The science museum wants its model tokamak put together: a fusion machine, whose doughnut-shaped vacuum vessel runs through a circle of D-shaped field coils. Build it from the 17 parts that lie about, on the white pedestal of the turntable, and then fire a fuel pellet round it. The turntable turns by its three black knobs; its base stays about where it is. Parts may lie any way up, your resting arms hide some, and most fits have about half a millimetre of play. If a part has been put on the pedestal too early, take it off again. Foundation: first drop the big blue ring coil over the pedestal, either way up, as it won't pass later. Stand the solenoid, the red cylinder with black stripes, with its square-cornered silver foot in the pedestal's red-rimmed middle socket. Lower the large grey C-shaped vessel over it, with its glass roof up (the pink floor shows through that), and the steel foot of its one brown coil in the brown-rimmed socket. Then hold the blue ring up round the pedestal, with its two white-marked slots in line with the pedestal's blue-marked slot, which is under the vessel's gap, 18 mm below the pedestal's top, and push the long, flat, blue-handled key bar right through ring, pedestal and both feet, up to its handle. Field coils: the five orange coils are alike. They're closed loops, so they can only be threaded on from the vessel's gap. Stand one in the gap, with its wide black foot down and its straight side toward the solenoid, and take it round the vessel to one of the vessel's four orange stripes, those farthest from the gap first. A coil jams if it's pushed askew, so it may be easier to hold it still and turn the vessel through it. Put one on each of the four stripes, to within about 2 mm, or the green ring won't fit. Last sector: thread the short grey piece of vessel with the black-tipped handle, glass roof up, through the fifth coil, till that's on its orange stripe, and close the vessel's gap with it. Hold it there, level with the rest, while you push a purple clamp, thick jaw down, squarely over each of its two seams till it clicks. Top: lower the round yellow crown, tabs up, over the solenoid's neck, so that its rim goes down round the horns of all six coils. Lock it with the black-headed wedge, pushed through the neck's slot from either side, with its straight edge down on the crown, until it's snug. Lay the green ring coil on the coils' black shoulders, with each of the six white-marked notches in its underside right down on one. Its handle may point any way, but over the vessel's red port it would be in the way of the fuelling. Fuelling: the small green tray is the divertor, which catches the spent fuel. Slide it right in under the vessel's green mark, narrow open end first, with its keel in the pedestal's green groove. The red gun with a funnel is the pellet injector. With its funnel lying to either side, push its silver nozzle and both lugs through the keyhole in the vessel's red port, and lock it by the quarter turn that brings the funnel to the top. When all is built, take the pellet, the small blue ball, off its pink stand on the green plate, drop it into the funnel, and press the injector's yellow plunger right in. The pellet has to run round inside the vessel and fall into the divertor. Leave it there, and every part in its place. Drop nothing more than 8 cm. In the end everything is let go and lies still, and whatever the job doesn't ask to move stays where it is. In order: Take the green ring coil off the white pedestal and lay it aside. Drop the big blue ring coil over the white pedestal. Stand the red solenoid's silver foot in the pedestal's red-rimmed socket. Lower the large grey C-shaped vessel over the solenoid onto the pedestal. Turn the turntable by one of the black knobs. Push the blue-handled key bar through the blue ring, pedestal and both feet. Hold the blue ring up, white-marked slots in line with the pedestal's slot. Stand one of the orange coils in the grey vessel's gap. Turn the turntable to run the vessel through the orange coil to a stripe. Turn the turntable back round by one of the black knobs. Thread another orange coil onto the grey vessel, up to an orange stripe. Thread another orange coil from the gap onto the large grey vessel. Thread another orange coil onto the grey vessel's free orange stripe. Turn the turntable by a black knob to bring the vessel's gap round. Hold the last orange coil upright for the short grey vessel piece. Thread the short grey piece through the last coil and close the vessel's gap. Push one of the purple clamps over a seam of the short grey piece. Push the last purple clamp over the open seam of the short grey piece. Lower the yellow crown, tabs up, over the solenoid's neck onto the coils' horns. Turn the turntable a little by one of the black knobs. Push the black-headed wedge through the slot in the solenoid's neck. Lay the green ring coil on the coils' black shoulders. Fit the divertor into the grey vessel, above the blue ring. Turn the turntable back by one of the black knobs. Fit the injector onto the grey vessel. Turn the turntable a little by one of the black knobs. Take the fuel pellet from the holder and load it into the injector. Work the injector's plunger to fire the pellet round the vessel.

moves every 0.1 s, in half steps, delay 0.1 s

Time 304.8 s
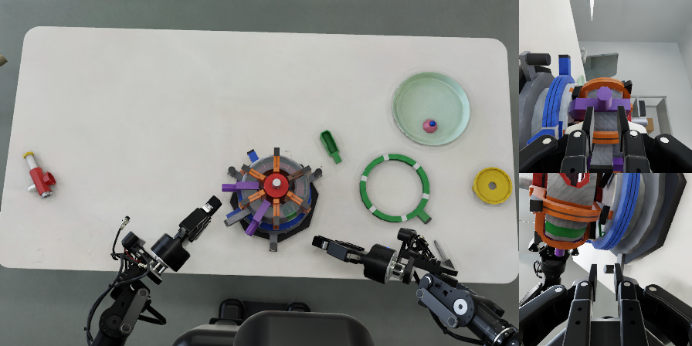C578 R532818282414537536457410490021e614753222 L476807302566500575499400501025e417775206

R573516522503494474500
R571512525503496474500
R571510523501496474500
R573508522501498474500
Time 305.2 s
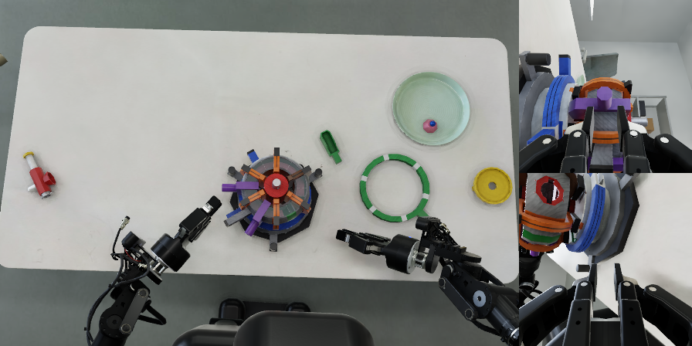C578 R546821286421552533442419487021e617747223 L476807302566500575499400501025e417775206

R547504516501498484500
R547504516501498484500
R559504519501498480500
R573504524501500476500
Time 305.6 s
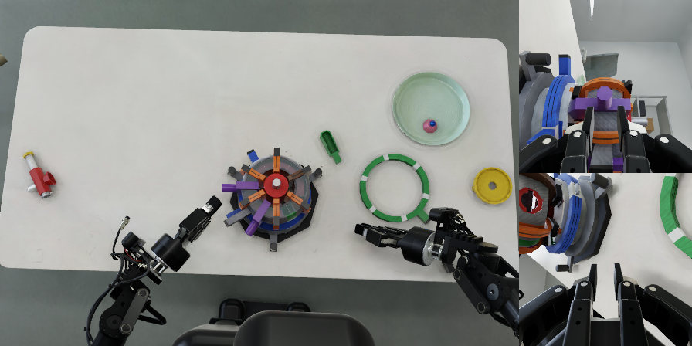C578 R557822290428562532432428486021e619742224 L476807302566500575499400501025e417775206

R547502514501500484500
R547502514501500484500
R559502517501500480500
R573500524501500474500
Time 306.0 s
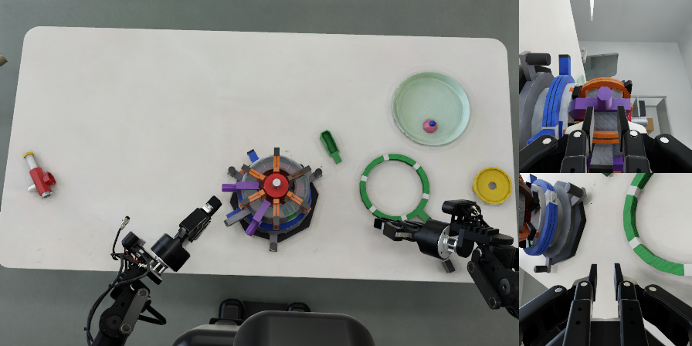C578 R568823293437570533423438486021e620738225 L476807302566500575499400501025e417775206

R547500516501500484500
R545498516501502486500
R561498517499502480500
R575496522501502474500 Le510504498
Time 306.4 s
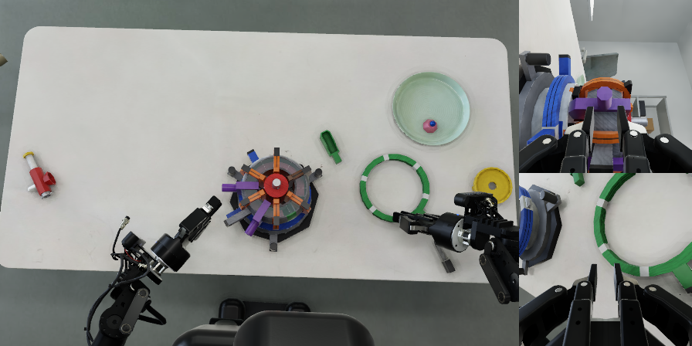C578 R580823296447578533415448487021e621735226 L476807302566500575499400501025e417775206

R547496516501502484500 Le510504496
R545496514501502486500
R559496517501502480500
R573492522501504476500
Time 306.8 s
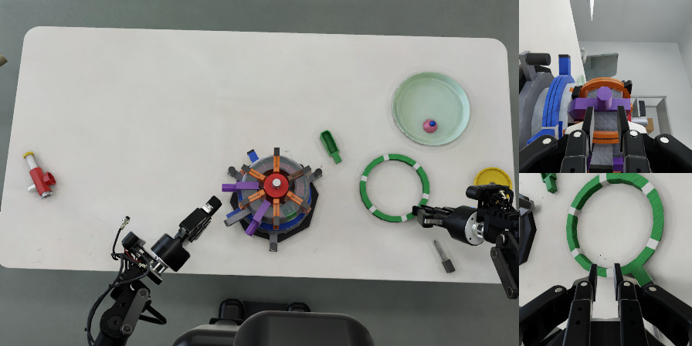C578 R591822300458584534409460487021e622732227 L476807302566500575498400501025e418775205

R545494514499502486500
R547494512501502484500
R561494515501504480500
R573490520501506476500
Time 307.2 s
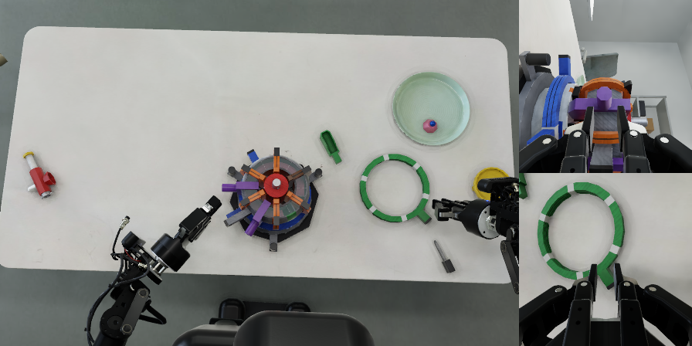C578 R600821303468588535405470489021e622731228 L476807302566500575499400501025e418775205

R545494514499502484500
R543492512499502486500
R557494515501504482500
R561494519501506480500
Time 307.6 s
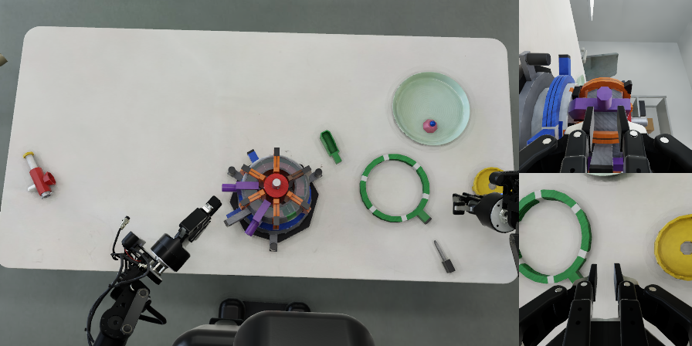C578 R613819306483592537401485492021e622729229 L476807302566500575499400501025e418775205

R545496512499504484500
R527506513500502490500
R519518513500500492500
R515520513500500494500
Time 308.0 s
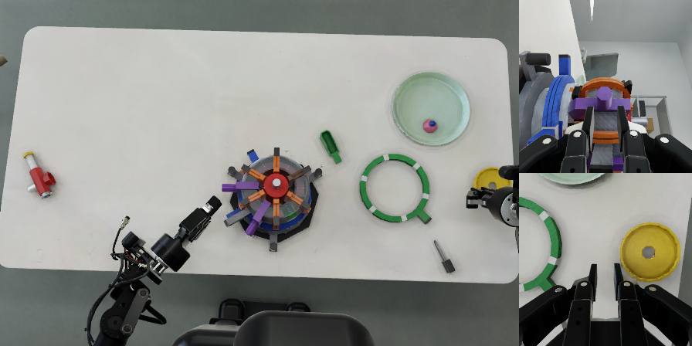C578 R621819309492593537400493494021e621729231 L476807302566500575499400501025e418775205

R509516512500500496500
R508512508502500496500
R506512506500500496500
R508514504
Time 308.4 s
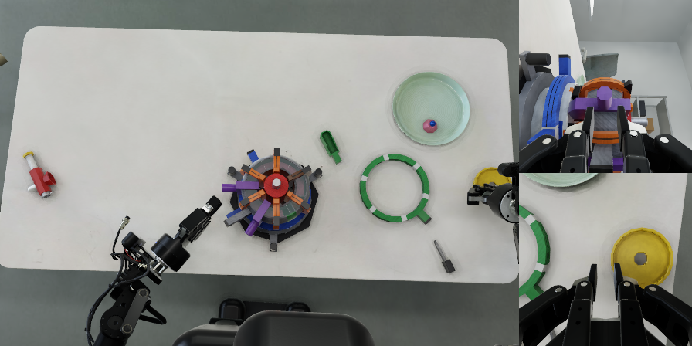C578 R624822311495593537400497495021e620732233 L476807302566500575499400501025e418775205

R506512508500502496500
R506510508
R502508504e496496510
R500504502e498494508
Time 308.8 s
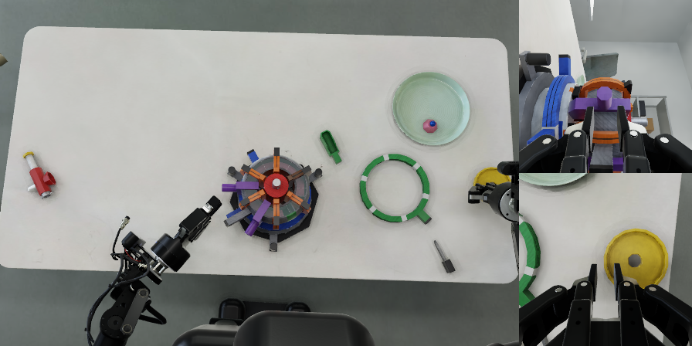C578 R625824312497593537400499496021e619733234 L476807302566500575499400501025e418775205

hold
hold
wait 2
R500506502
R500512506
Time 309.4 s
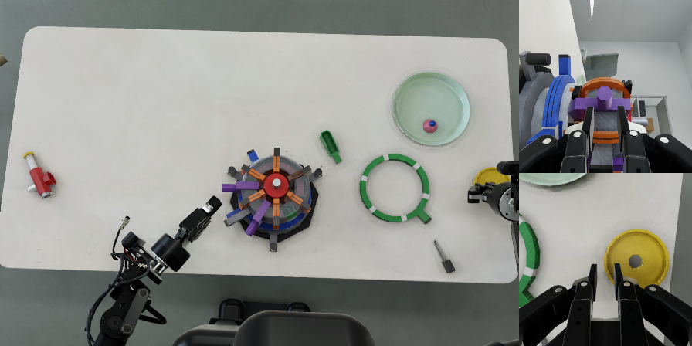C578 R626825312498593537400499496021e619733236 L476807302566500575499400501025e418775205

R496514508
R496512506
R496512506
R496514506
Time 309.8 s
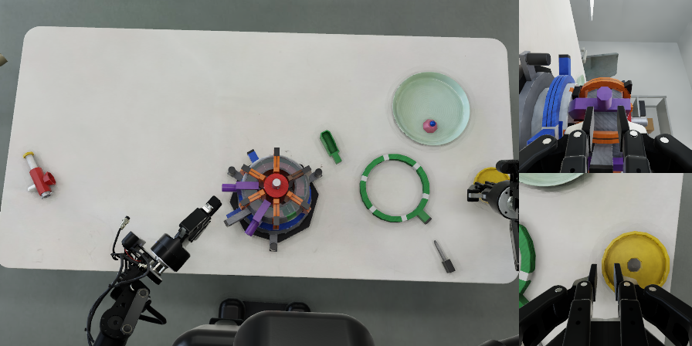C578 R626827313498593537400499496021e618734237 L476807302566500575499400501025e418775205

R494514506500502500500
R494516506
R494516506
R496512504
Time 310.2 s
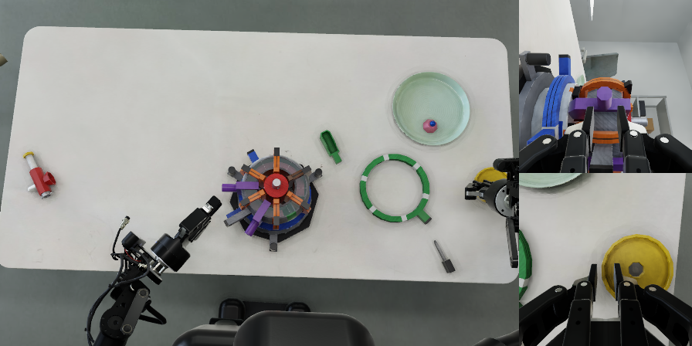C578 R626829315498593537400500497021e617736239 L476807302566500575499400501025e418775205

R496510502
R496510504
R496510502
R496508502
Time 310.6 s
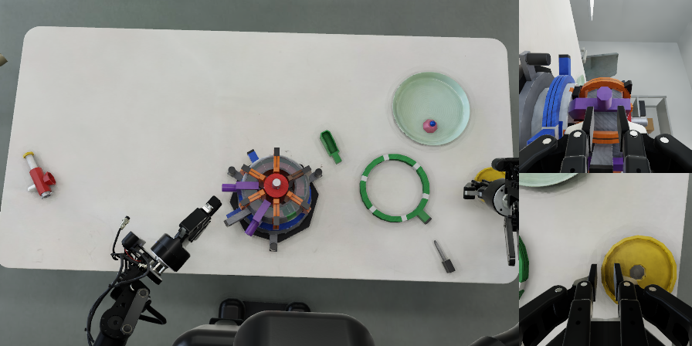C578 R626831315498593537400499497021e616737240 L476807302566500575499400501025e418775205

R496506502
R496506502
R496504502
R496504502
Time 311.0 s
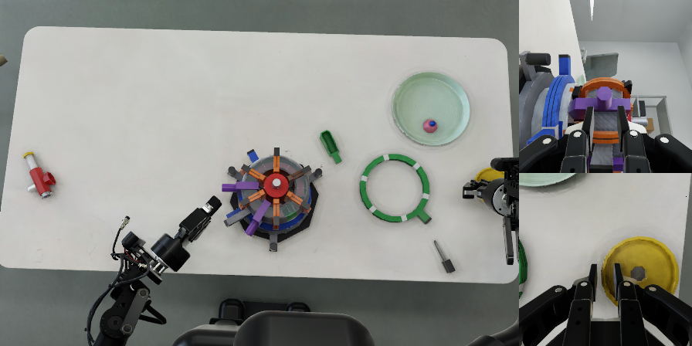C578 R625832316498593537400499497021e615738240 L476807302566500575499400501025e418775205

R496506502
R496506502
R496506502
R496504502
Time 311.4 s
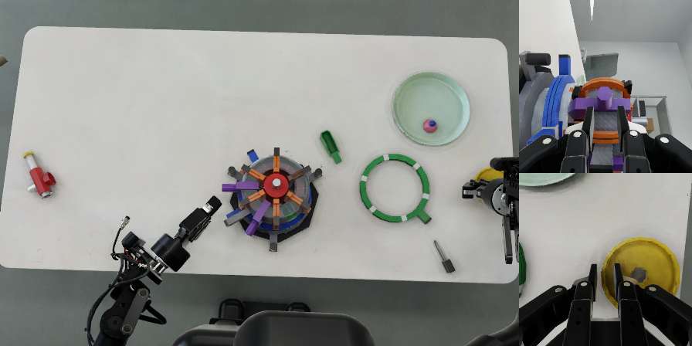C578 R625832316498593537400499497021e615738241 L476807302566500575499400501025e418775205

R496504500
R496504498
R500500500
hold
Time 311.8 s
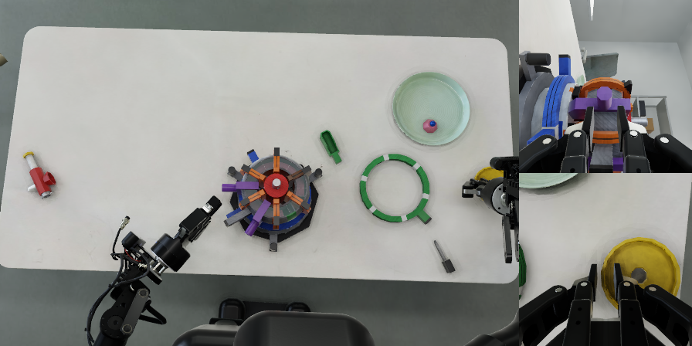C578 R625832316498593537400499497021e614739241 L476807302566500575499400501025e418775205

hold
hold
hold
R498500500500500500478
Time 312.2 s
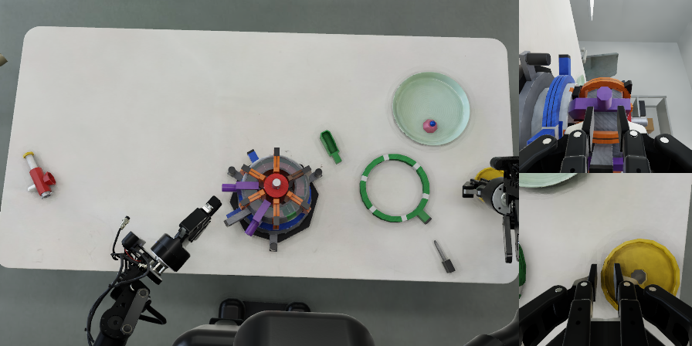C578 R626832316498593537400499497021e614739241 L476807302566500575499400501025e418775205

R500500500500500500478
R500500500500500500490
R500500500500500500495
R500502500500500500495
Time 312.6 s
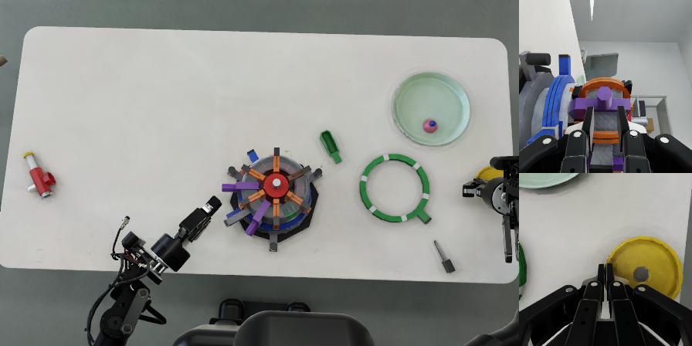C578 R625832316498593537400499497005e614739241 L476807302566500575499400501025e418775205

R500502500500500500495
R500494500
R500488498
R502482500
R504476502
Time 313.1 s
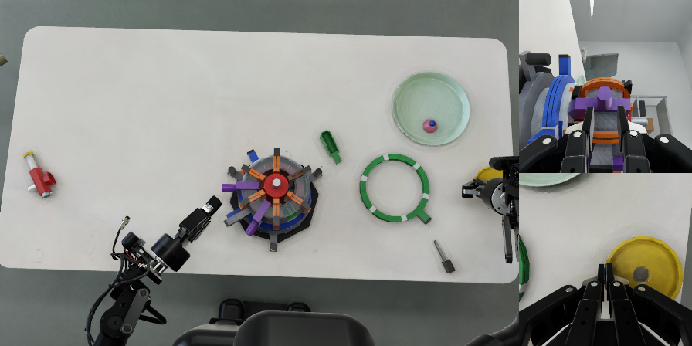C578 R625832316498593537400499496005e615738241 L476807302566500575499400501025e418775205

R504472504
R504472504
R504482504
R502490504
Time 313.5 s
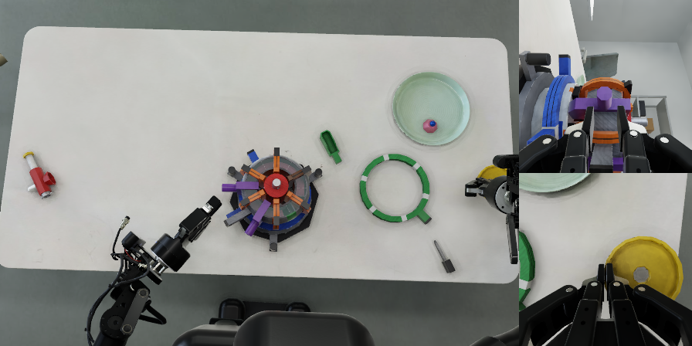C578 R625827316498593537400499496005e616735240 L476807302566500575499400501025e418775205

R502496502
R504496502
R504496502
R504496502
R502496502
hold
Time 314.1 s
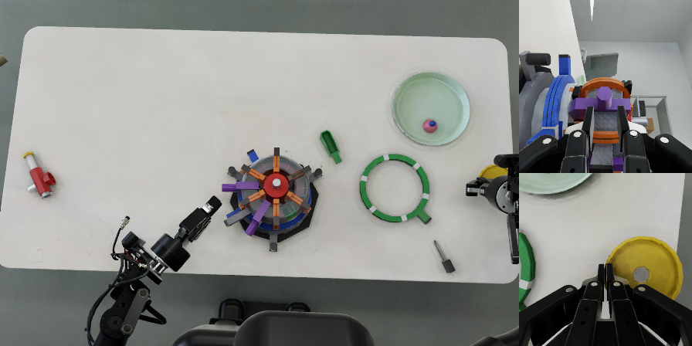C578 R625827316498593537400499497005e617735239 L476807302566500575499400501025e417775205

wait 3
R490480500500502506495 L492488494506502504500
R482460499500504510495 L483476489510504510500
R462446494501504522495 L480464491519506519500
R441442489502506532495 L484458491523508525500
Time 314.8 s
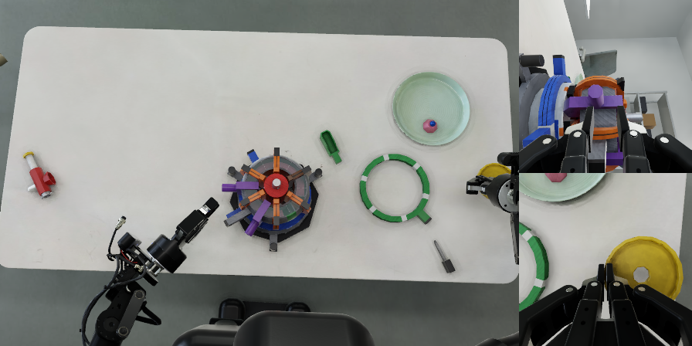C578 R620820316490592538401490499005e618732237 L474803300568499573506400494025e415773204

R437450487500506532495 L492456492525508525500
R441462485497504530495 L496460492525508523500
R457476488499504522495 L498472496517506515500
R457476488499504522495 L500470494517508513500
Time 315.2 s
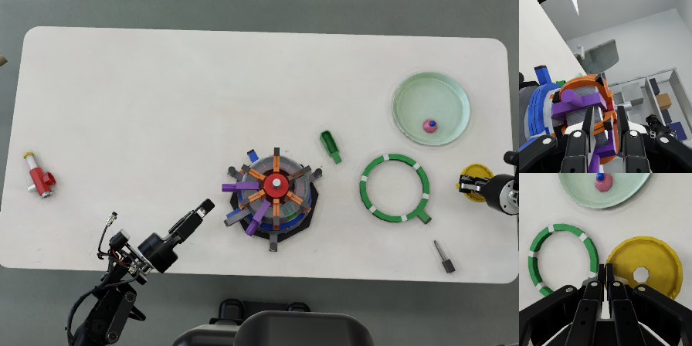C578 R609811314473588538405470502005e620728233 L473796299572498569519404478025e410770203

R443472485497504528495e506480492 L504464492523510517500
R453478490497504522495e504480498 L502468494519506515500
R457478490497504520495 L504468492519508513500
R445470491497504528495 L507464486523510515500
